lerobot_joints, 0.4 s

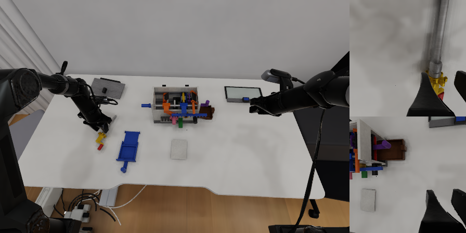R joints -4 98 -52 38 29 -37, 369 -272 204, 38 25 -89, 3 -97 -26, 27. L joints 6 135 -80 -7 47 23, 365 320 44, -17 -9 -98, -25 -96 13, 38. Camera 22 -2 684, 54 2 -84, 3 -100 0
{"right_j1.pos": -4.5, "right_j2.pos": 98.3, "right_j3.pos": -51.6, "right_j4.pos": 37.7, "right_j5.pos": 29.0, "right_j6.pos": -36.6, "right_grip.pos": 27, "left_j1.pos": 6.1, "left_j2.pos": 134.7, "left_j3.pos": -79.6, "left_j4.pos": -7.3, "left_j5.pos": 46.9, "left_j6.pos": 23.2, "left_grip.pos": 38}

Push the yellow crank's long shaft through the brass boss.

{"right_j1.pos": -4.5, "right_j2.pos": 98.3, "right_j3.pos": -51.6, "right_j4.pos": 37.7, "right_j5.pos": 29.0, "right_j6.pos": -36.6, "right_grip.pos": 27, "left_j1.pos": 5.8, "left_j2.pos": 136.6, "left_j3.pos": -78.8, "left_j4.pos": -7.7, "left_j5.pos": 42.7, "left_j6.pos": 23.8, "left_grip.pos": 38}
